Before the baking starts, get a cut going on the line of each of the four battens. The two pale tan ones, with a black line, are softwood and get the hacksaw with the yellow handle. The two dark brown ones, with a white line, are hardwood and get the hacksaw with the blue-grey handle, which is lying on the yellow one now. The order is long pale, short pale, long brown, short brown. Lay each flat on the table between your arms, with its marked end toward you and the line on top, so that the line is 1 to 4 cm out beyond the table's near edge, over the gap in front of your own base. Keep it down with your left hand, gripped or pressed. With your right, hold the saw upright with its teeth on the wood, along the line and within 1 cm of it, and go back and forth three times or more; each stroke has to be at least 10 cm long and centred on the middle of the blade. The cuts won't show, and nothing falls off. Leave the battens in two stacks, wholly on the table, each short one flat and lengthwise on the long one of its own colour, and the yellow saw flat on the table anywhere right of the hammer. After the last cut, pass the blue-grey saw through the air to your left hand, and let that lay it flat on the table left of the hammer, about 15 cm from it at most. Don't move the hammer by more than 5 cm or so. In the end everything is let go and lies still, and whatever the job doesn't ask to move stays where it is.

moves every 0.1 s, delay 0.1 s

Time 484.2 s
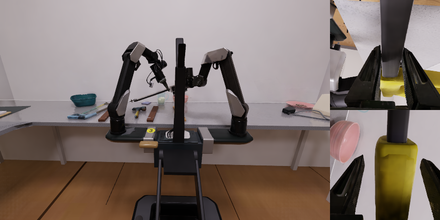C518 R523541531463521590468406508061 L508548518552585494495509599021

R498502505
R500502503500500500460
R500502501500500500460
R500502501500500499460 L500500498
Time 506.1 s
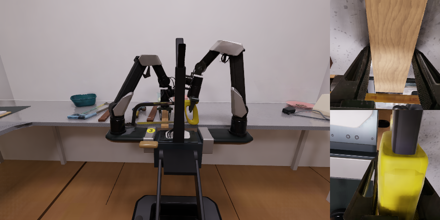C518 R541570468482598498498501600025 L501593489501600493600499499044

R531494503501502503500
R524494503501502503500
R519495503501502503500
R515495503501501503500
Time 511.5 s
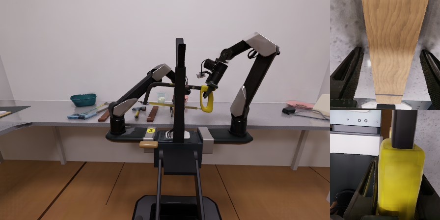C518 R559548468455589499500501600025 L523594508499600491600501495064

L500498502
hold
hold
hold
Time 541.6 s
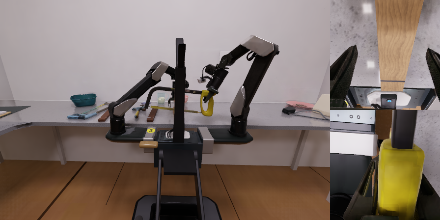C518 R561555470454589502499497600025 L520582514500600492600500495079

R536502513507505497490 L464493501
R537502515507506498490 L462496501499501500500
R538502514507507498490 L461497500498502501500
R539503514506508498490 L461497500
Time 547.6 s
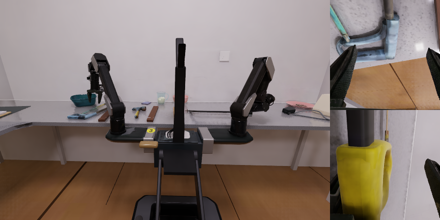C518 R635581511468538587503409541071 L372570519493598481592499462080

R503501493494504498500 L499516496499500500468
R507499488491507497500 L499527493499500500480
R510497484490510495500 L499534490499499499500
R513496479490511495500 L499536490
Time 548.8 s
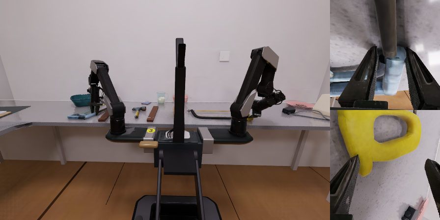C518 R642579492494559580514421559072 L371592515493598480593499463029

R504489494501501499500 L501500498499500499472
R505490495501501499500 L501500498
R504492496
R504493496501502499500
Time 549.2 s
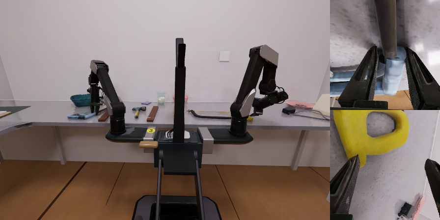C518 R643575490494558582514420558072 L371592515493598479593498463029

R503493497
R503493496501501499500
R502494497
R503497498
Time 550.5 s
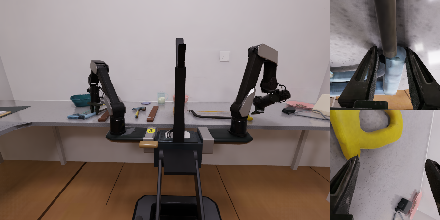C518 R644572490495556583516419556068 L371592515494598479593498462030

R487497521500495513495 L500485501
R482497527499494516500 L498478502
R477497530498492517500 L498472503502500502490
R474496530497492518500 L495466507504499504490
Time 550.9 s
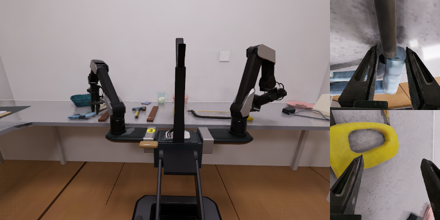C518 R638571498480555581529424558063 L374589512499597474592491463030

R472496530496492518500 L501465508506497505490
R471496528495492518500 L506468508507495505490
R468496526494492517500 L515474505506494503490
R468496525494492517500 L521478504506493502490
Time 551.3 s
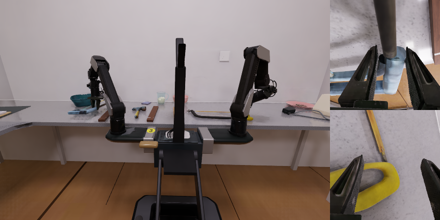C518 R630569507463553576541436565063 L376580512500597477595492468030

R466495523493491516500 L523480503506492502490
R465495522492492515500 L523480503506492502490
R464495520491492515500 L523481504507492502490
R463495518492492514500 L523481504507492502490
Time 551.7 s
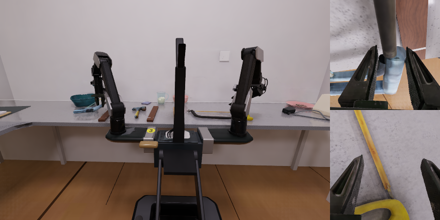C518 R618566516445550567548453574063 L387576511506598480598491480030

R463495515490492513500 L523481503506493502490
R462495513490492513500 L523481503507493502490
R461494512489492512500 L524482503507492502490
R461495510489492511500 L524482503507492502490
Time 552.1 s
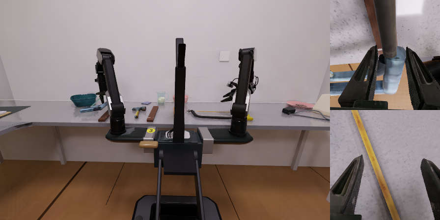C518 R603564522430547553548476584063 L399570510510598486599489494030

R461495510489492511500 L525483503507492501490
R461495510488492510500 L525483503507493501490
R461496512488492509500 L524483503507493501490
R462496513488492509500 L525483504507492501490
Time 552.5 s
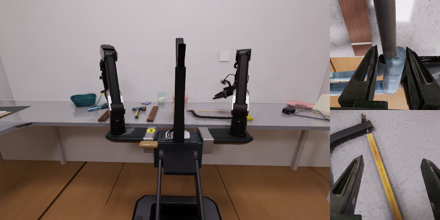C518 R591561526421545541544494590063 L408566509514599490599487504030

R462497512488492508500 L525483504507492501490
R461498512487492507500 L525483503507493501490
R460498510487492507500 L525483503508493501490
R460498509488492506500 L526483503508493501490
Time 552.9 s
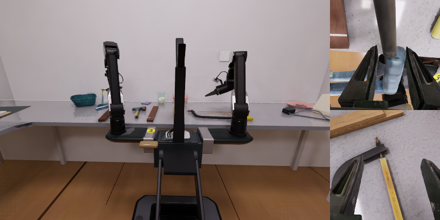C518 R577559531413542527536514592063 L419562508516599495597485517030

R460498506488492505500 L526484504508492500490
R460498504488493505500 L527485504508492500490
R459498501487493504500 L527486505509491500490
R459498500488492504500 L528487506509490499490
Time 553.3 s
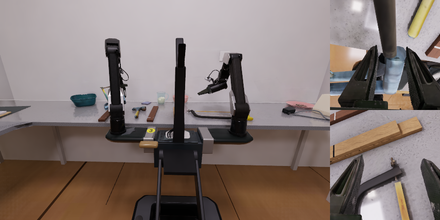C518 R563557533409539513527532591063 L429558507518598501594482530030

R459498498488492503500 L529488507509489498490
R459499497488493503500 L529488508510489498490
R459499494488493502500 L530488508510489498490
R460498493488492502500 L530488507510489498490
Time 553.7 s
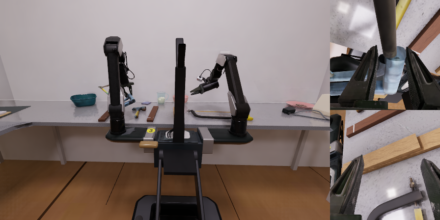C518 R549556533407536499518548586063 L440556508520597510586478546030

R460498491488492501500 L531488507510490498490
R460499490488493501500 L531488507510490498490
R461499487488493500500 L532487508510490497490
R461498486489493500500 L532487508510489497490
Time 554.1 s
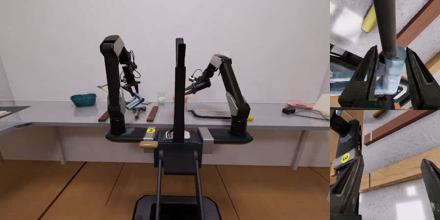C518 R533554530407534484510563577063 L453554508519596521574473561030

R462498484489493500500 L532486508511489496490
R462498482489492500500 L533486508511490496490
R463498481489492499500 L532486507510491496490
R464498480489493498500 L530486507509492496490
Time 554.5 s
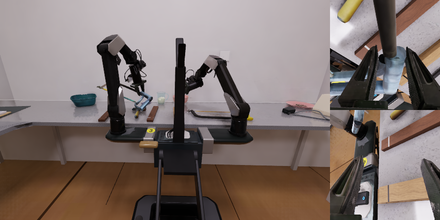C518 R521552525409531474505572569063 L462552509516594530563467570030

R465498478489493498500 L523487507508495496490
R466498477490493498500 L518488508507497496490
R466498476490493498500 L511490508506498497490
R466499475490493498500 L507491508506499497490
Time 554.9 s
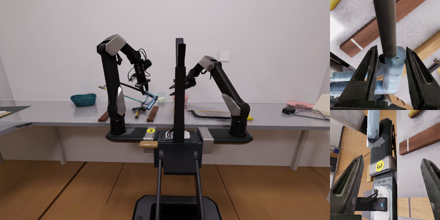C518 R508550518412529463503581558063 L468551509515593534557464574030

R466500479492494498500 L505491509505500497490
R468501483495495498500 L505491508505500497490
R477502489497496499500 L505491507505499497490
R480503493 L504491507505499498490
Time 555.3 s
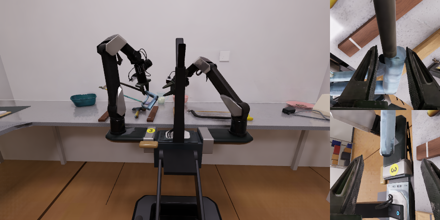C518 R496549510416528454501587550063 L469551509515592535557463573030

R482504496 L503492506504500498490
R483504497 L502494503503500498490
R485503497 L501496502
R488503497
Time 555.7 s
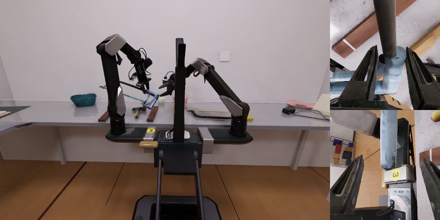C518 R491549510416527453501587549063 L469549511517591538556459572030

R490503498
R490503498
R490503498
R490503498
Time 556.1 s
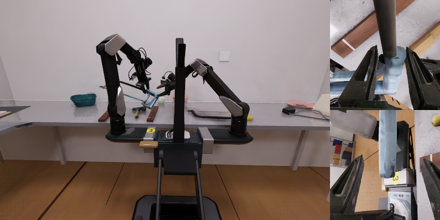C518 R488549510416527453501587549063 L469549511517591539556459572030

R491503498
R494503498
R497503498
R498502498
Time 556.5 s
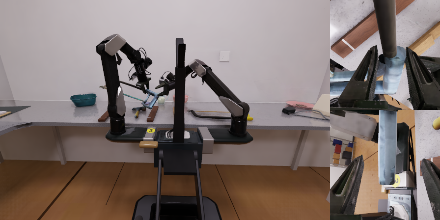C518 R486549510416527453501587549063 L469548511517591539556459572030

R498502499
R498502499
R499502499
hold
hold
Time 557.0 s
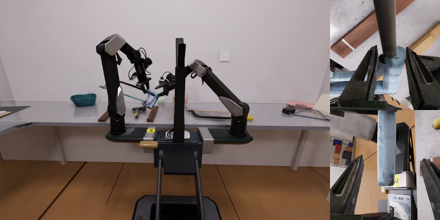C518 R485550509416527453501587549063 L469548511517591539556459572030

hold
R494500496
R489501493500499501500
R480503485
R476505483
R482505485500498501500
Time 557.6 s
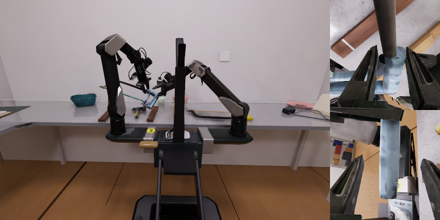C518 R480550507416527453500587549063 L469548511517591539556459572030

R485505488
R486506491
R487506492
R489504491
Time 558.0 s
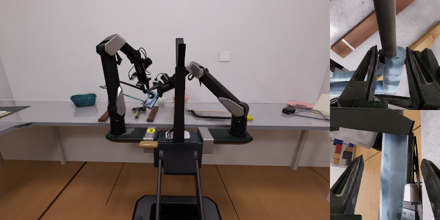C518 R474551503416526452499587549063 L469548511517591539556459572030

R491503493
R495502496
R495502497
R495503497
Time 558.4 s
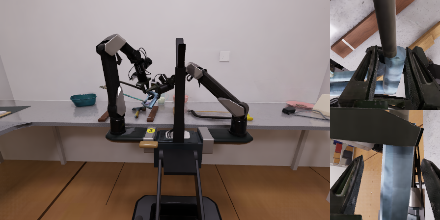C518 R471553500417526451499587549063 L469548511517591539556459572030

R493503496
R493502495
R495502497
R498501499500500500460
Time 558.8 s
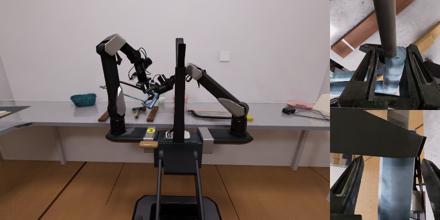C518 R469554499417526451499587549063 L469549511517591539556459572030

R499500500500500500460
R500500499500500500460
R500500499500500500470
R500500499500500500476
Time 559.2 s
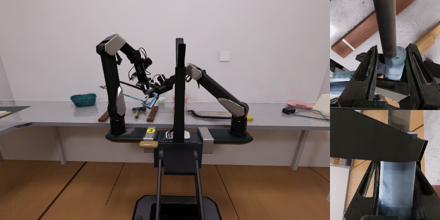C518 R468553499417526452499587549025 L469549511517591539556459572030

R500500500500500500476
R500500500500500500476
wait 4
L501500500500500500514
L501500500500500500511
L500500500500500500509
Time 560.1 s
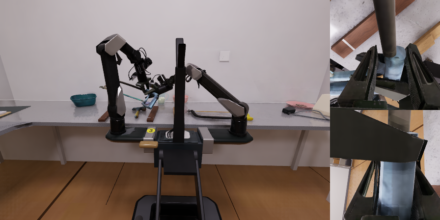C518 R468556499417528452502588548025 L470547512518590540555457571040

R499492499501499503490 L499504497
R498483501503499505490 L498506497497500502500
R499483501503499505490 L499505497
R500489501502499503490 L499499497
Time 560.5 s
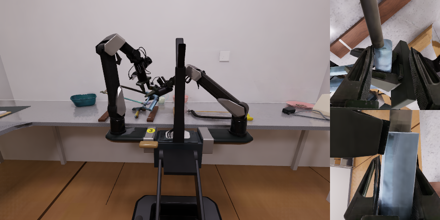C518 R468556499417527451501588548025 L470547511518590540555457571040

R500496500 L498495496
R504501499501500499490 L497485494
R508502496502499498490 L496477491
R516502493505498495490 L495468489
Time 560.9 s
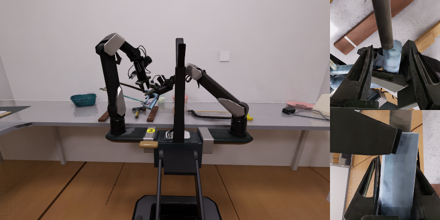C518 R469555498417528451500587550025 L469545509516591538556460572040

R523500490507498494490 L494465487
R530499487508498493490 L495465487
R534498486509497493490 L495466487
R536497485510496492490 L500475492500505501531
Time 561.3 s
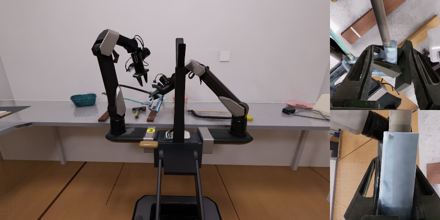C518 R478557493422540452504580559025 L466533504516591538556460572040

R536497486510497492490 L504484497499508502531
R536498485509497492490 L511499504496512503519
R536499484509497492490 L516512509494515505500
R536499484509497492490 L518520513493517507500
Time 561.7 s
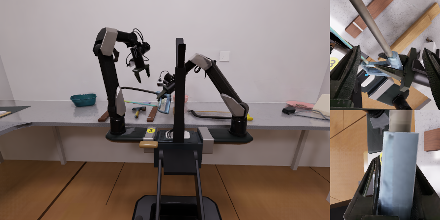C518 R493557487431557455509568572025 L470528503519593533569464563071

R536500484510497492490 L518522513492517507500
R537500484510497493490 L518523513492517507500
R537500483510496493490 L517524513492517507500
R537500484510496495490 L513527512493516506500
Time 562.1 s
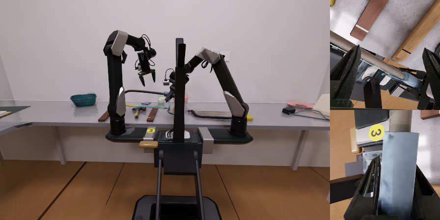C518 R505558483438568461511557582025 L476535507517596521584475548071

R537501485511497497490 L510530511493515506500
R537502487512498499490 L504533509493515506500
R538502489513498499490 L501537507493515506500
R538501489513498499490 L498539506493513506500
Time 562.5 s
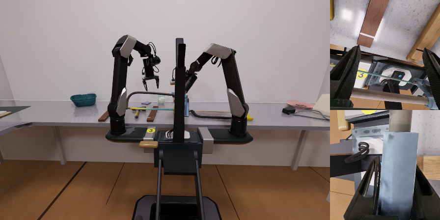C518 R518558477442576470508542590025 L480546511513599509595485528071

R538502490512498499490 L498539505493513506500
R538502489512498500490 L498539505494514506500
R538503490513499499490 L498540505494514506500
R536503490512499499490 L497535504494512505500
